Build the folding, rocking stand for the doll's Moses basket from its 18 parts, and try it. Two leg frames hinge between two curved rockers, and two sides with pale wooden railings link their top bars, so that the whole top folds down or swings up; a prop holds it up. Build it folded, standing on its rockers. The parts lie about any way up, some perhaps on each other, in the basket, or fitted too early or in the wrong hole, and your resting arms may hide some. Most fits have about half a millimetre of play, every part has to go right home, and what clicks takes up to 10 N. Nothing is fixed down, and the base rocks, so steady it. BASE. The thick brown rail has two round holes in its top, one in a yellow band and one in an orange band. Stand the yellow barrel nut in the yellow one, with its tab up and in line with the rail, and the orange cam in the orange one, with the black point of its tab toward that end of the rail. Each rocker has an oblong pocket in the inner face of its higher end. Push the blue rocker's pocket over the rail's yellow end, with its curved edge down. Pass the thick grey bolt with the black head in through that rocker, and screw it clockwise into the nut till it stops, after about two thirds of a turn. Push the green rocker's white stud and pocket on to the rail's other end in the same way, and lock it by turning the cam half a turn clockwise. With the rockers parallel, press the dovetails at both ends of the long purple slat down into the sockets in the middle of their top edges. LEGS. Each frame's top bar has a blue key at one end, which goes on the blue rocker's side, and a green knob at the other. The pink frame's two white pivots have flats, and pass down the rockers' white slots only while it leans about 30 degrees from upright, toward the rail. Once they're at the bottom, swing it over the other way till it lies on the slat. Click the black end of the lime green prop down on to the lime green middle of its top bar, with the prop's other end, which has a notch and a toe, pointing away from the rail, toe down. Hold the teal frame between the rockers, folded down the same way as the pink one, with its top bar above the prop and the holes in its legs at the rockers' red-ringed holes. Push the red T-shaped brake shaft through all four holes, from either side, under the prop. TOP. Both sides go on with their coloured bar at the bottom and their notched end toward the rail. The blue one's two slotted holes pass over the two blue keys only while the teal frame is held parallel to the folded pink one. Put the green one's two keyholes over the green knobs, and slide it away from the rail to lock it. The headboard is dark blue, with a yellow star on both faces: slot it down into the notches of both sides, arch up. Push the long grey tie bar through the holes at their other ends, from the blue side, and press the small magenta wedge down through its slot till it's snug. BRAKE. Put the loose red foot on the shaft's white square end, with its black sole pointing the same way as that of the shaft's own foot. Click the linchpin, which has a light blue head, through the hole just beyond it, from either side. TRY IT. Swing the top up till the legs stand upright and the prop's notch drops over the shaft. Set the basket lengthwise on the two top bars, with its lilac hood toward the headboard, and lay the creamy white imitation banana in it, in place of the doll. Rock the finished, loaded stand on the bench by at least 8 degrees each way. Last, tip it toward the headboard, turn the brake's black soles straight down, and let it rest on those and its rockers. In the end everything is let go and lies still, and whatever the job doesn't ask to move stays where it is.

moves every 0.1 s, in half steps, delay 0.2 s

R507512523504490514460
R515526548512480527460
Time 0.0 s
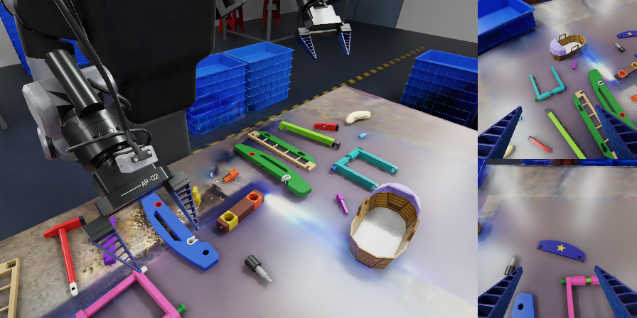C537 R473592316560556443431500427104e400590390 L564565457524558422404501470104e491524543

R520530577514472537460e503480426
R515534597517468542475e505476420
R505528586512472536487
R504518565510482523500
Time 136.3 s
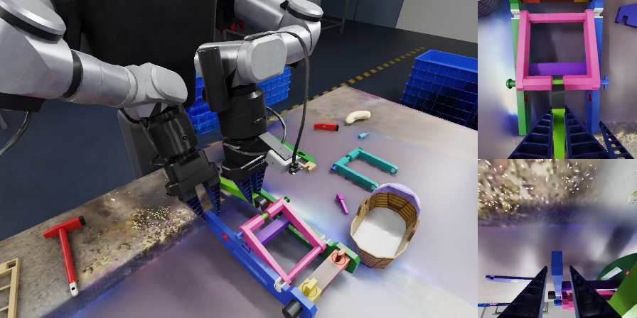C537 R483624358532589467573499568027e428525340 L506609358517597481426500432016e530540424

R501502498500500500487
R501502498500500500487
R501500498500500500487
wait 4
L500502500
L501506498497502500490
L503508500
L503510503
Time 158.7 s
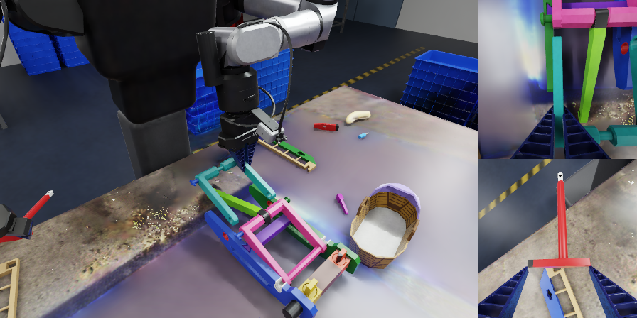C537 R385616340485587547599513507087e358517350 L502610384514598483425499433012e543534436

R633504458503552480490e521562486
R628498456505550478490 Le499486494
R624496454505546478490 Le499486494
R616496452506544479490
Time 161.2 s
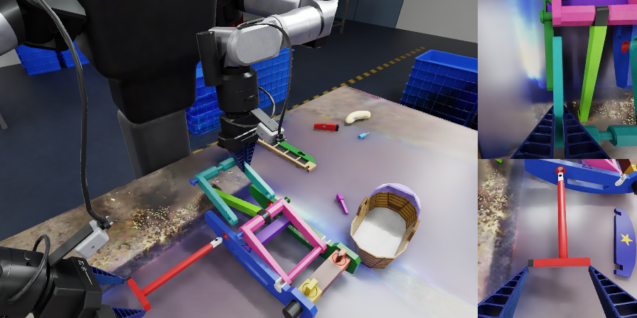C537 R452624315560571538566483427087e380538340 L502610384513598483425499433012e543532436

L498508499
L497508500
L497510500
L497510500
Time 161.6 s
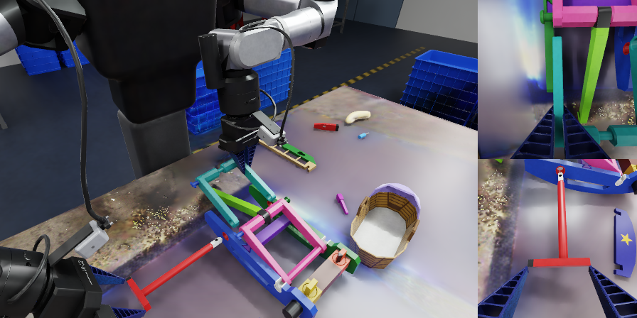C537 R452624315560571538566483427087e380538340 L502611384512598485426499433012e543533435

L497510500
L499510502
L499508502
L497508500
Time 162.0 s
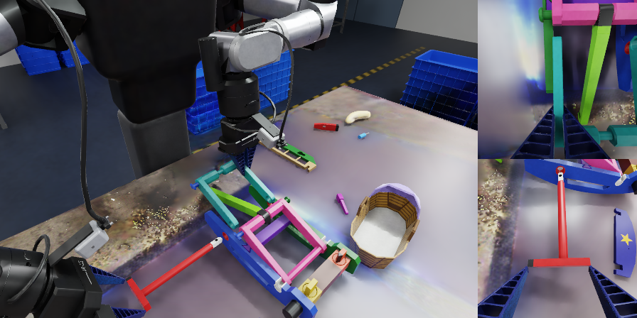C537 R452624315560571538566483427087e380538340 L502613384512598485426499433012e543534435

L498510499
L497512500
L499510502
L499508502
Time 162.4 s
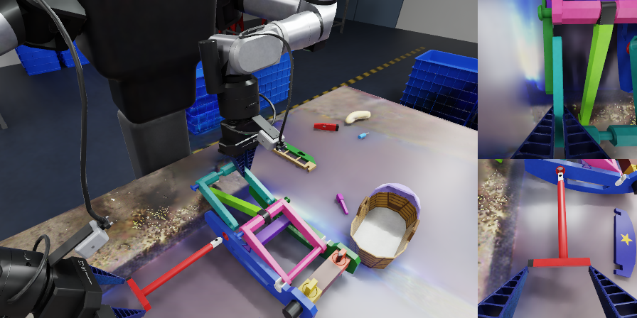C537 R452624315560571538566483427087e380538340 L502614384512598485426499433012e542534435

L499508502
L499510502
L497510500
L497510500
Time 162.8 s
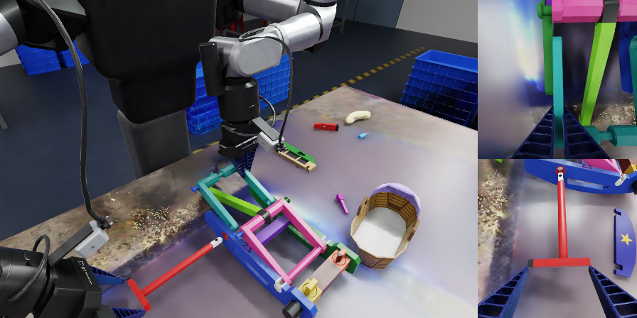C537 R452624315560571538566483427087e380538340 L502615384512598484426499433012e542535436

L498508499
L499508502
L499510502
L499510502
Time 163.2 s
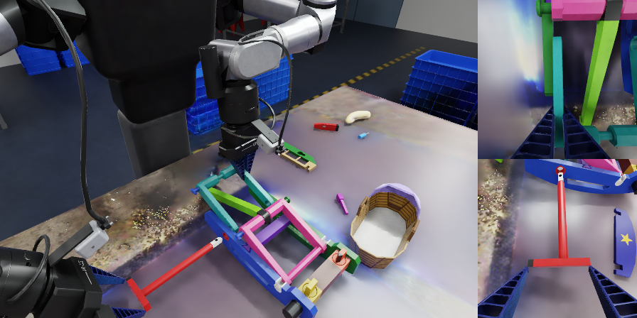C537 R452624315560571538566483427087e380538340 L502616384512598485426499433012e542536436

L497510500
L497508500
L497510500
L499510502
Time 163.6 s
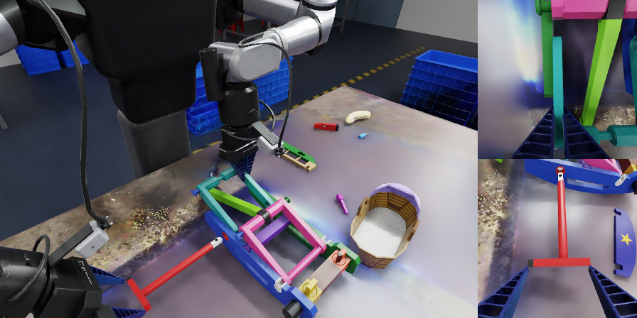C537 R452624315560571538566483427087e380538340 L502618384512598485426499433012e542536436

L499510502
L499506502
L497504500
hold
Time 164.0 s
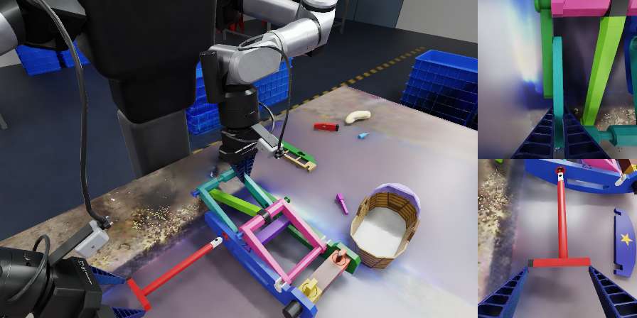C537 R452624315560571538566483427087e380538340 L502619384512598485426499433012e542537436

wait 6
L500502500
L502506501
L500504500
hold
hold
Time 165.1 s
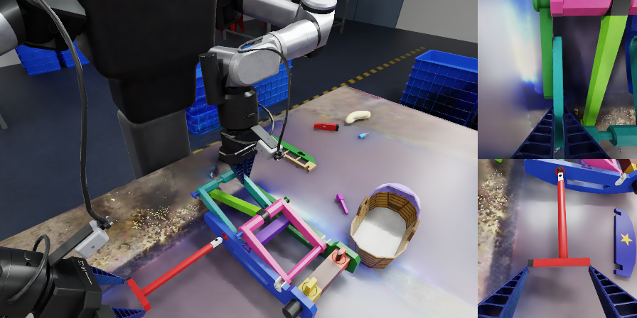C537 R452624315560571538566483427087e380538340 L502620384512598485426499433012e542538436

hold
R502504504509500508490
R505506507520500516490
R507504503514500511490
R502502494
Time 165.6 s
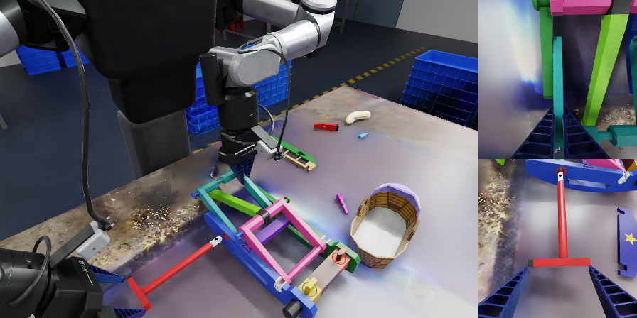C537 R452624316556571543567492426087e383539339 L502620384512598485426499433012e542538436

R497502497
hold
hold
hold
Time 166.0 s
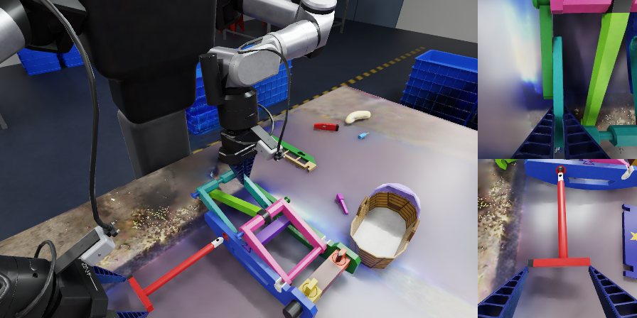C537 R453624316555571544567494426087e388540338 L502620384512598485426499433012e542538436

R503498503
R505498504500500503490
R508498506
R505500507
R507500508
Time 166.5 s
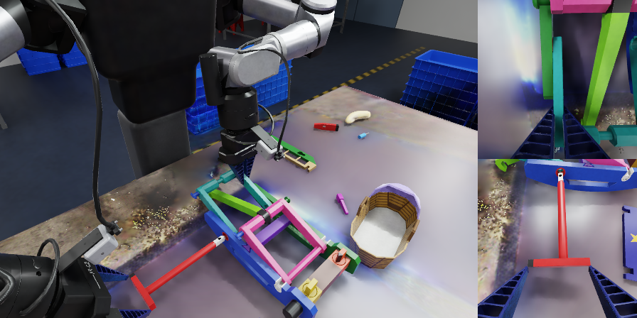C537 R454624316555571544567495426087e388539338 L502620384512598485426499433012e542538436

R505500504
R506500505
R505500507
R508500509
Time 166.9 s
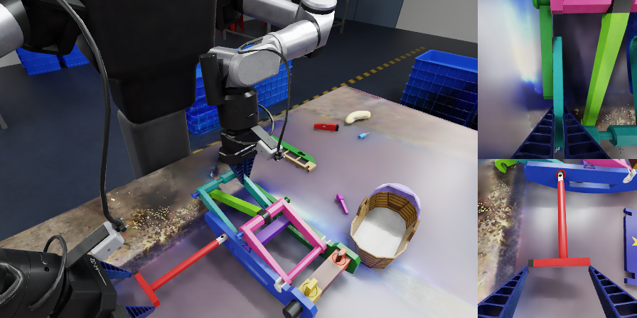C537 R455624318554572544567495426087e389537337 L502620384512598485426499433012e542538436

R503500505
R503500505
R506500505
R509500508
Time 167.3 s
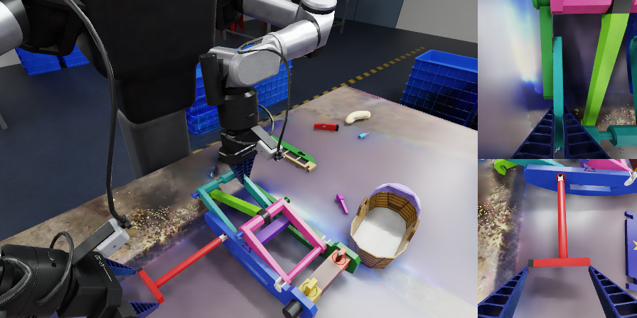C537 R456624319554572544567495426087e389535337 L502620384512598485426499433012e542538436

R505500504
R503500505e512486494
R507500508e514482496
R507502508
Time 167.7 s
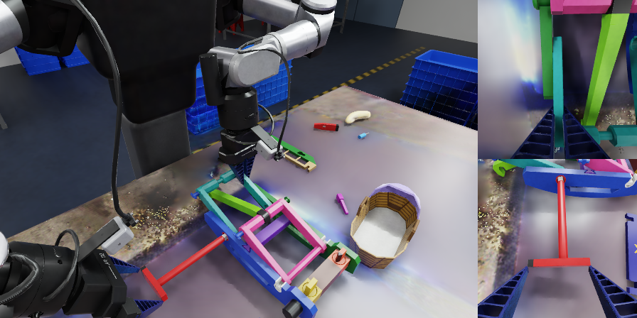C537 R458624320555571544567495426087e390533336 L502620384512598485426499433012e542538436

R503502505
R503500505
R505500507
R508500506e512490497
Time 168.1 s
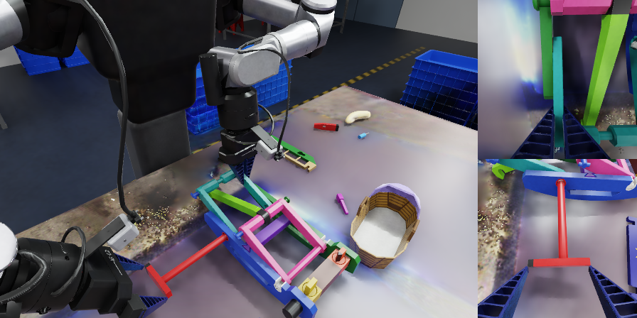C537 R460624322554572544567495426087e391531336 L502620384512598485426499433012e542538436

R506500505e512490497
R506502505
R508502509
R510500510
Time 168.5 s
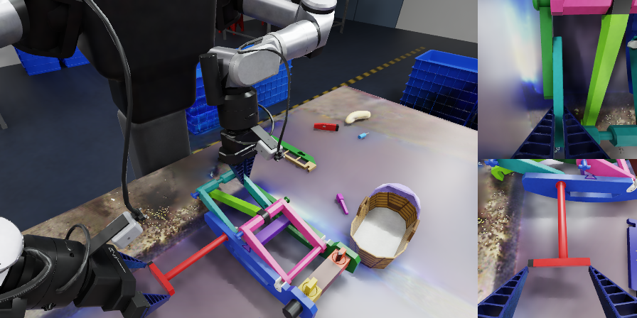C537 R461624323554572544567495426087e392530335 L502620384512598485426499433012e542538436

R505500507
R503500505
R505500507
R505500504
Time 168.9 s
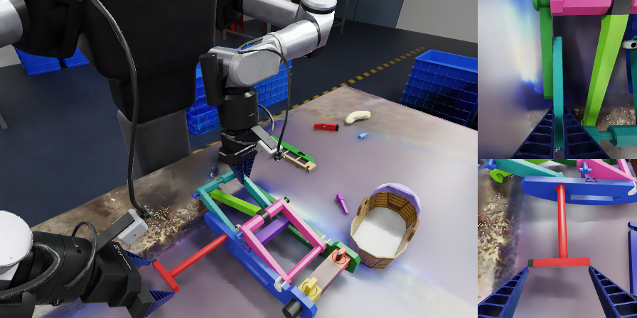C537 R462624324554572544567495426087e392529335 L502620384512598485426499433012e542538436

hold
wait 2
R516500515
R530500527
R535500533
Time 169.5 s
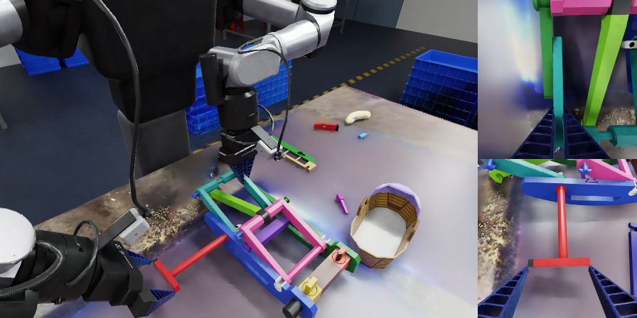C537 R463624325554572544567495426087e393529335 L502620384512598485426499433012e542538436

R532500531
R532500533
R532502533
R531502532
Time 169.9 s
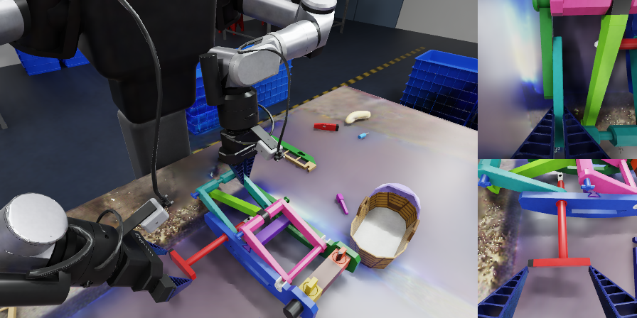C537 R470624331554572544567495426087e395526335 L502620384512598485426499433012e542538436

R531502532
R516502518
R505500507
hold
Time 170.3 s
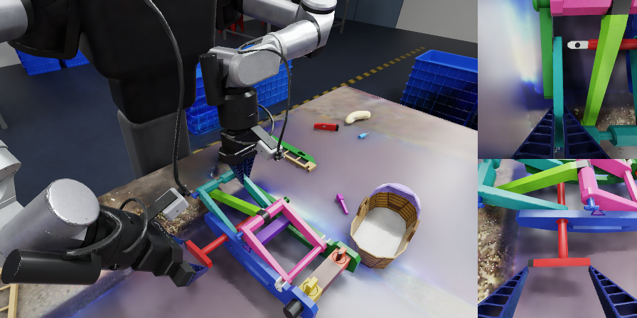C537 R476624337554572544567495426087e400524334 L502620384512598485426499433012e542538436

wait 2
R499502502
R503502503500498500490
R506500505
R507500508
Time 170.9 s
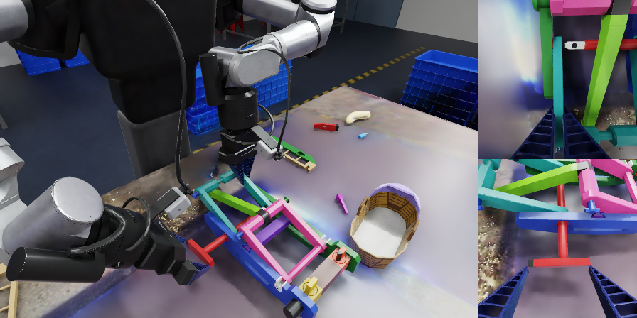C537 R477625337554572544567495426087e401523334 L502620384512598485426499433012e542538436

R508500509
R507500508
R505500507
R507502508
